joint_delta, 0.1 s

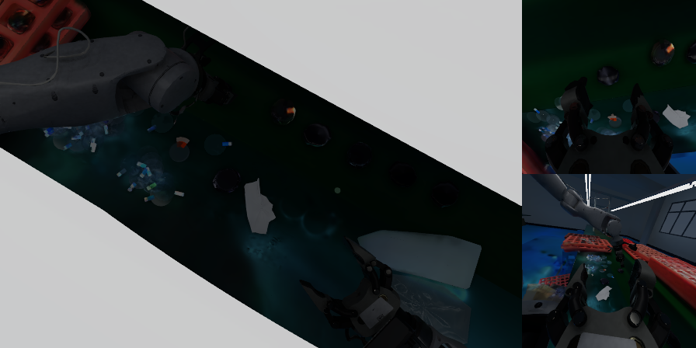R joints -67 -29 35 -92 -73 -30 -60, 324 -129 251, 21 94 26, 95 -26 17, 78. L joints 33 -57 -20 -77 23 29 -49, 527 188 73, 41 -7 -91, -16 -99 0, 70. Camera 249 -72 933, 20 11 -97, 51 -86 0

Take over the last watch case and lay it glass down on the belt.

R500500500500500500500501 L485550493403497543458501
